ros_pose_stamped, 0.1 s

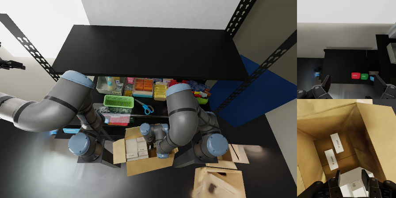R 73 -45 -171, -15 -22 -96, -98 19 11, 47. L 377 765 414, 48 0 -88, 0 -100 0, 88. Camera -174 17 1015, 51 -2 -86, 0 -100 2
right_pose: {position: {x: 0.0727, y: -0.0452, z: -0.1715}, orientation: {x: 0.637, y: -0.758, z: 0.037, w: 0.132}}
right_gripper: {position: 0.0472}
left_pose: {position: {x: 0.3773, y: 0.7647, z: 0.4141}, orientation: {x: 0.969, y: 0.001, z: 0.247, w: 0.002}}
left_gripper: {position: 0.0876}

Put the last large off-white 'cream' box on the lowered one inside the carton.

right_pose: {position: {x: 0.0684, y: -0.0462, z: -0.1367}, orientation: {x: 0.614, y: -0.773, z: 0.013, w: 0.157}}
right_gripper: {position: 0.0477}
